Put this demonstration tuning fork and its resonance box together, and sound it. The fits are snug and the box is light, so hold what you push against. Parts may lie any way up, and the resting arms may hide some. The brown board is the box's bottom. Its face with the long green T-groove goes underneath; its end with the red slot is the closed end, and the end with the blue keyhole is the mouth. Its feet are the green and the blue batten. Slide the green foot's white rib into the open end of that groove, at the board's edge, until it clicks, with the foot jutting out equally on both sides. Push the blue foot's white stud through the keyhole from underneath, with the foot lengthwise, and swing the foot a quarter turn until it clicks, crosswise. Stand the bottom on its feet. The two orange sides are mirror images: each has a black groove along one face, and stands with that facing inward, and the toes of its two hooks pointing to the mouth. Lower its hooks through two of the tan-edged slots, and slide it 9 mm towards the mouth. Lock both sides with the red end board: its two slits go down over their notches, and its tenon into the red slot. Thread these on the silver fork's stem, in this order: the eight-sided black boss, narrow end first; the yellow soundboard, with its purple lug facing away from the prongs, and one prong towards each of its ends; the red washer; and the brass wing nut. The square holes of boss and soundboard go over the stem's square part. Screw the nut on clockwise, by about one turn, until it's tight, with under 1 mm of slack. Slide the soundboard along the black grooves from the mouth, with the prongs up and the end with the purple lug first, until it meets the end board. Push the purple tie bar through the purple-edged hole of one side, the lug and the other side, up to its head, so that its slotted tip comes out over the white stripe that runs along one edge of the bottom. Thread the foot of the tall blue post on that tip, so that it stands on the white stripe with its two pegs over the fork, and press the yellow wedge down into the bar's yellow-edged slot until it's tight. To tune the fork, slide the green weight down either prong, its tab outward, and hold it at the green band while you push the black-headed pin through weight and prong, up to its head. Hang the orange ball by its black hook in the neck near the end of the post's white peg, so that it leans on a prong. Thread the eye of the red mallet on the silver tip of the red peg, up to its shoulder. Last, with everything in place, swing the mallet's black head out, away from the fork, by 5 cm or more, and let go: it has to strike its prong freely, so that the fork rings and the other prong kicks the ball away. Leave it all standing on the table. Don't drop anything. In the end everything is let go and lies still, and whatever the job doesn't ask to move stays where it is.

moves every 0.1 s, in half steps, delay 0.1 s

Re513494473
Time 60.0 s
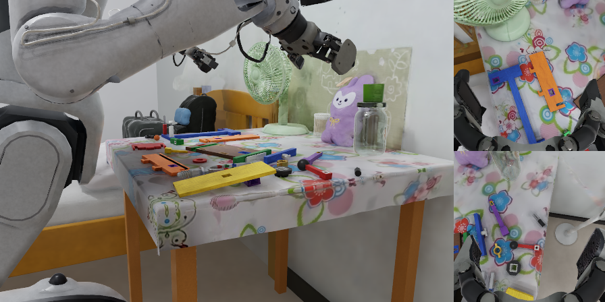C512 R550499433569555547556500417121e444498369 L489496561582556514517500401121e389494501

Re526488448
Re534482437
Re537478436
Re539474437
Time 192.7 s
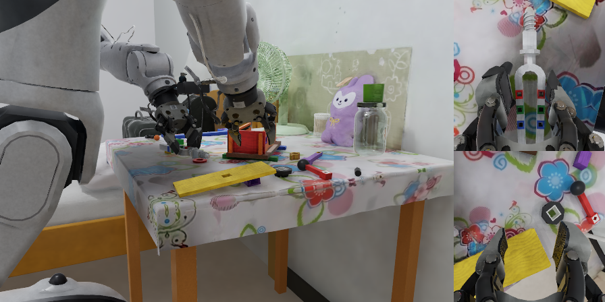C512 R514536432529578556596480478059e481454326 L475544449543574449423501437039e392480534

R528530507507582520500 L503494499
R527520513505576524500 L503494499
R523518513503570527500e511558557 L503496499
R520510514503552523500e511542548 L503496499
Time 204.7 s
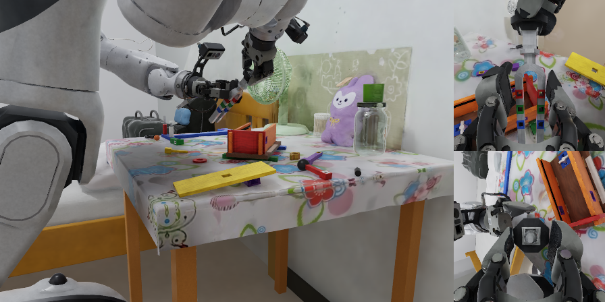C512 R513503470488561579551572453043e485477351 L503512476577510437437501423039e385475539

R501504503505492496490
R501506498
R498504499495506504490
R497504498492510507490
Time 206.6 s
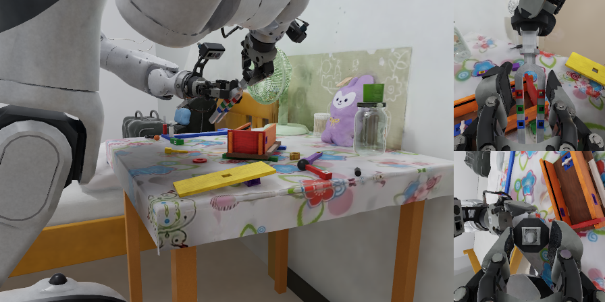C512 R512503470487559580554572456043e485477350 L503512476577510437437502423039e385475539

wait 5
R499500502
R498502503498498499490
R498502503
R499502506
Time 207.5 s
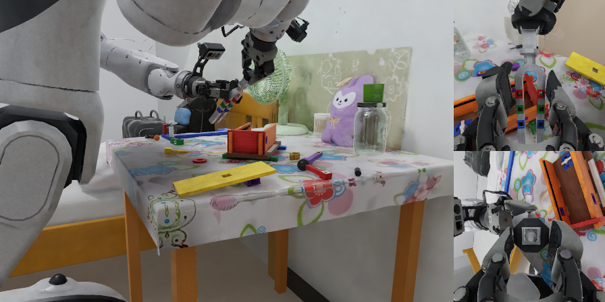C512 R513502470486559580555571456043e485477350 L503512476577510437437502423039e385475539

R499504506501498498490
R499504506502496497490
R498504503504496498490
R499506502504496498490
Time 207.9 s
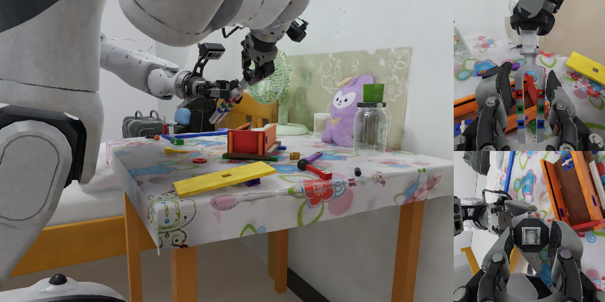C512 R513503471486559580557571458043e486477351 L503513476577510437437502423039e385475539

R498506499498504503490
R498506496491512508490
R496502500495508504490
R495500501
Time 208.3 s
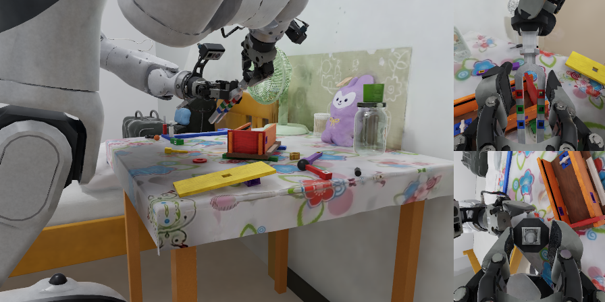C512 R512503470487560579553571454043e485477351 L503513476577510437437501423039e385475539

R495500501505494496490
R496498502509488492490
R498500503505494496490
R500502504499500502490
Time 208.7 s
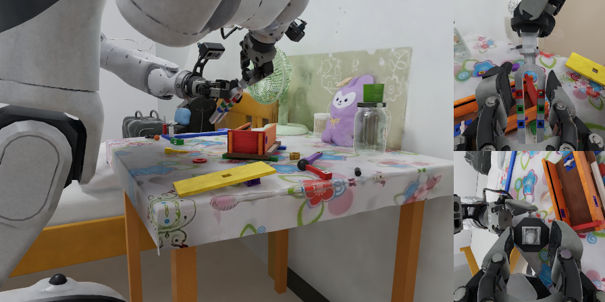C512 R512502471486558580557571459043e485477350 L503512476577510437437502423039e385475539

R501504503494508506490
R502504504491512508490
R502502504496506502490
R501500503501498498490
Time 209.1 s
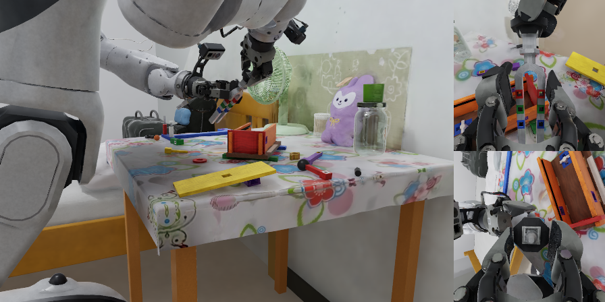C512 R512503471487561578553571453043e485477351 L503513476577510437437502423039e385475539

R500500500504496498490
R498500499505494496490
hold
hold
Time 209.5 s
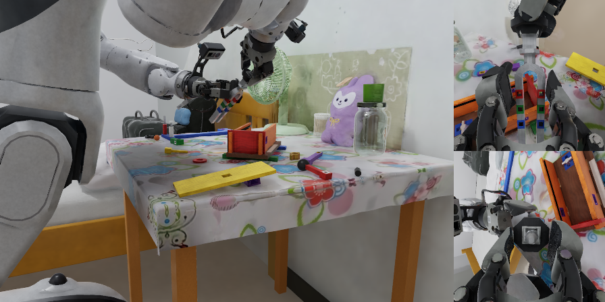C512 R512503471486559579555571456043e485477351 L503512476577510437437502423039e385475539

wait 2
R498504503
R495506504
R494510506
R492512507
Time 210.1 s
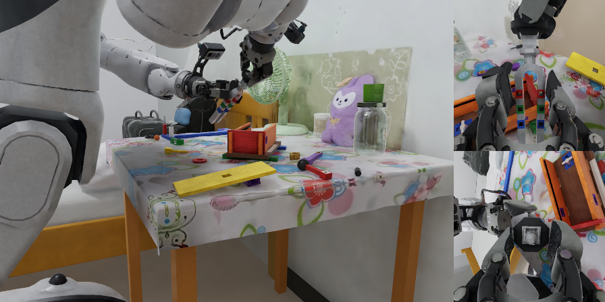C512 R512504471486559579556571457043e485477351 L503512476577510437437502423039e385475539

R491512508
R491512508502500501490
R493510508
R494508506
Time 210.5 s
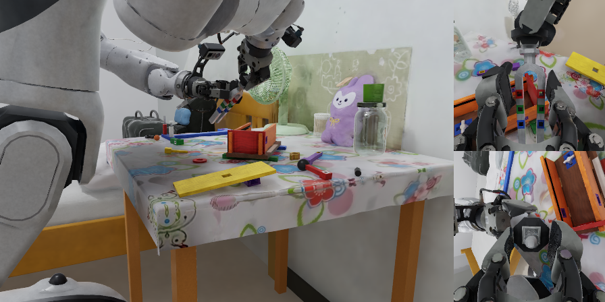C512 R510505472486559580556571457043e484478352 L503513476577510437437502423039e385475539

R495506504
R497502501
hold
hold
R499502502500500500514
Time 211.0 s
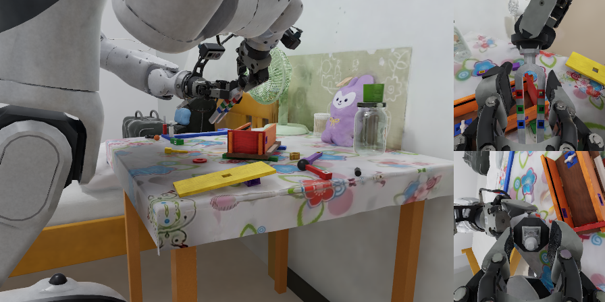C512 R510506473486558580555572457043e484479352 L503513476577510437437502423039e385475539

R499502502500500500511
R500500500500500500509
hold
R502488480
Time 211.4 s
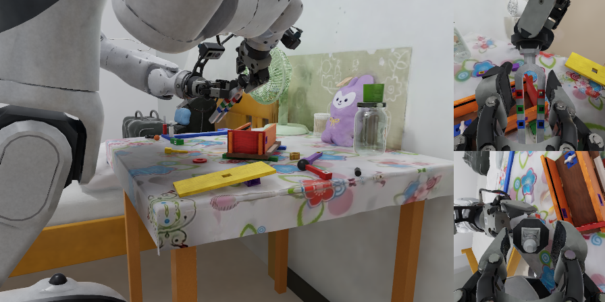C512 R510506473486558580555572457053e484478351 L503512476577510437437502423039e385475539

R503476463500498500500
R501488454496486491540
R495504458492474482540
R488522454488458470528
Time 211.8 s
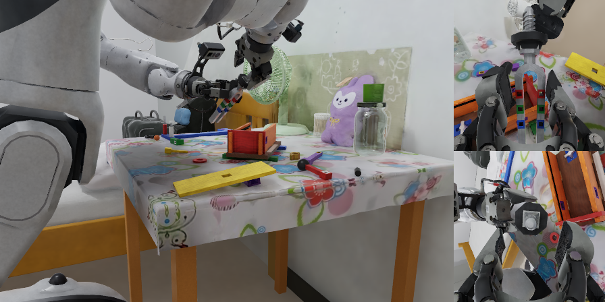C512 R509504466482560578561569461075e484475347 L503512476577510437437502423039e385475539

R482534451484446460509
R479544444482436455500
R477544440481430452500
R478546439480430451500e532458493
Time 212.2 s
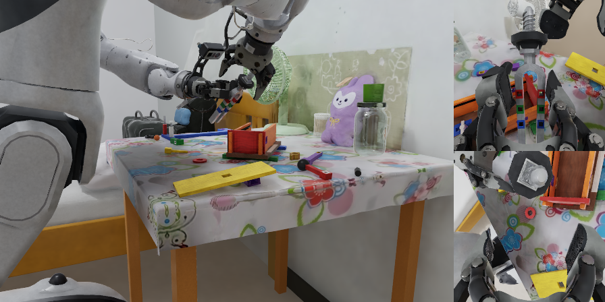C512 R504511456472574561589543489093e489470345 L503512476577510437437502423039e385475539

R476542442481430450500e530458492
R478542439481430450500
R473542438481428450500
R472544440480428451500
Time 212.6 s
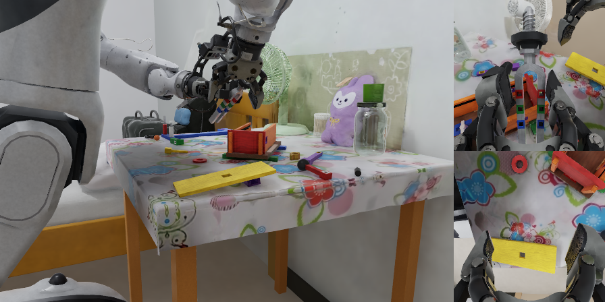C512 R499520444478591536593509535093e493464344 L503512476577510437437502423039e385475539

R470544441481428452500e512472491
R470542441481428452500e514468487
R472542437480428451500
R470540444482434455500
